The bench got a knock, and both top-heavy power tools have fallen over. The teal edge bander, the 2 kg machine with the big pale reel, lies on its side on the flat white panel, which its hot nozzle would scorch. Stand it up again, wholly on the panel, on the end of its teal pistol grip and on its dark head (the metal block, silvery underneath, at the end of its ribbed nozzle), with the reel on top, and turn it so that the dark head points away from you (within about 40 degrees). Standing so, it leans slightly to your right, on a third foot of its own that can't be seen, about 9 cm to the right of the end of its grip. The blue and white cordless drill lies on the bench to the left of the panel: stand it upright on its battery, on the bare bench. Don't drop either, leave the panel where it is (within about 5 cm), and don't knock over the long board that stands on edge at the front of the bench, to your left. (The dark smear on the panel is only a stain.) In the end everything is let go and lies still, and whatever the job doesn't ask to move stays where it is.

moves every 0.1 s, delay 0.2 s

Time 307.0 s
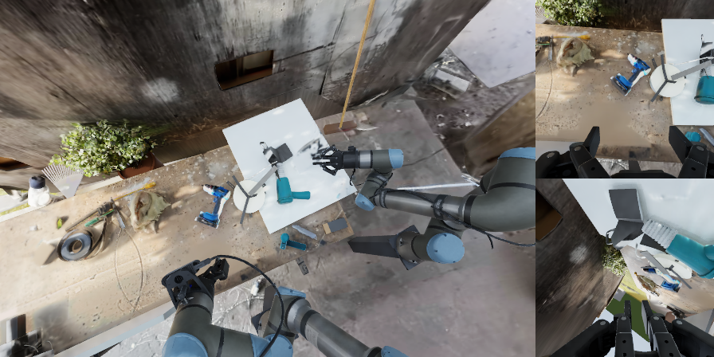C573 R547712335409540512513555418018 L451670235480589541590500545088

R485501492502500495511
R485501493503500495500
R485501492503500494500
R485501493502500494500
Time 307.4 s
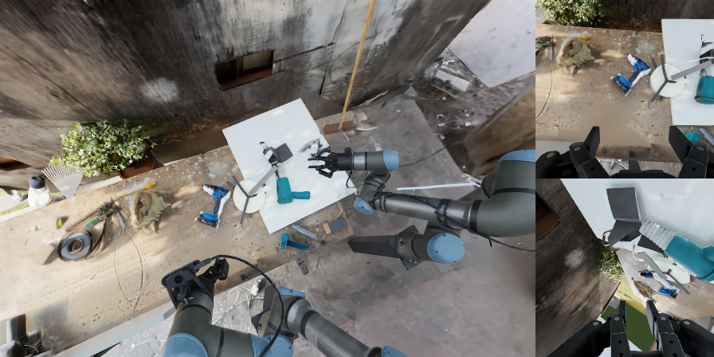C573 R541713332412546513517557419030 L451670235480589541590500545088

R486500493502500495500
R486501494502500495512
R486501493502500495512
R485502493502500494511
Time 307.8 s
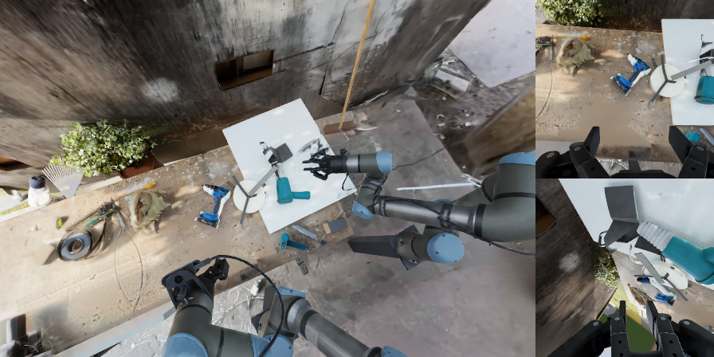C573 R537714330415551515521557421030 L451670235480589541590500545088

R486502493502501494500
R486502493503500494500
R485502493502500495500
R487501494502500496500
